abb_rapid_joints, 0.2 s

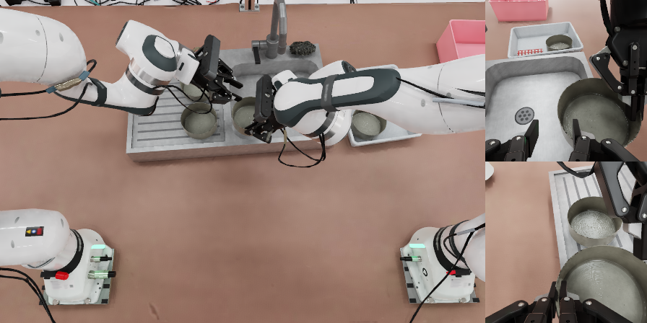R joints 35 14 24 -128 70 165 -94, 333 18 178, 2 62 -79, 100 -7 -2, 8. L joints 3 20 -44 -124 -67 151 116, 447 51 206, -5 -77 -64, -100 7 -1, 43. Camera -99 33 1037, 36 1 -93, 0 -100 -1
T_ROB_R: MoveAbsJ [35.1,14.4,23.7,-128.5,69.6,165.1,-93.6], vmax, fine, tool0;
T_ROB_R: g_MoveTo 7.7;
T_ROB_L: MoveAbsJ [2.7,20.2,-44.1,-124.5,-67.3,150.9,116.3], vmax, fine, tool0;
T_ROB_L: g_MoveTo 42.7;

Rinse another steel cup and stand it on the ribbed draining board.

T_ROB_R: MoveAbsJ [35.4,16.8,23.7,-126.5,69.3,166.8,-95.1], vmax, fine, tool0;
T_ROB_R: g_MoveTo 0.0;
T_ROB_L: MoveAbsJ [0.4,23.8,-43.9,-122.8,-67.3,154.5,116.0], vmax, fine, tool0;
